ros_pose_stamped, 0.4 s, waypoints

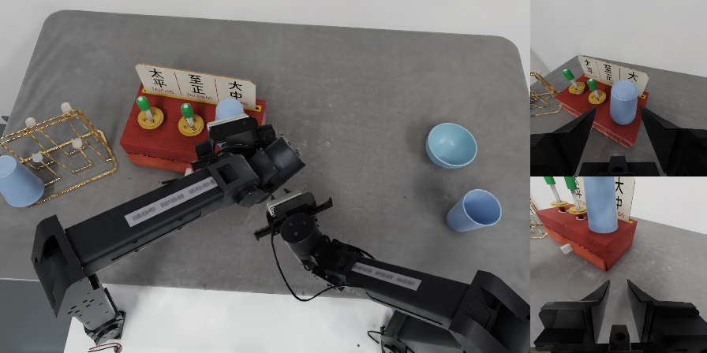R 278 -47 92, 79 36 -50, 44 -90 6, 30. L 360 65 220, 81 32 -49, 37 -93 0, 73. Camera -1 -8 876, 38 0 -92, 5 -100 2
right_pose: {position: {x: 0.2777, y: -0.0466, z: 0.0920}, orientation: {x: -0.841, y: -0.211, z: -0.490, w: 0.089}}
right_gripper: {position: 0.0299}
left_pose: {position: {x: 0.3597, y: 0.0650, z: 0.2203}, orientation: {x: -0.848, y: -0.161, z: -0.496, w: 0.095}}
left_gripper: {position: 0.0735}

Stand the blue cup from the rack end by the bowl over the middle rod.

right_pose: {position: {x: 0.2778, y: -0.0466, z: 0.0921}, orientation: {x: -0.841, y: -0.210, z: -0.491, w: 0.089}}
right_gripper: {position: 0.0308}
left_pose: {position: {x: 0.3113, y: 0.2160, z: 0.2067}, orientation: {x: -0.855, y: -0.177, z: -0.473, w: 0.120}}
left_gripper: {position: 0.0727}
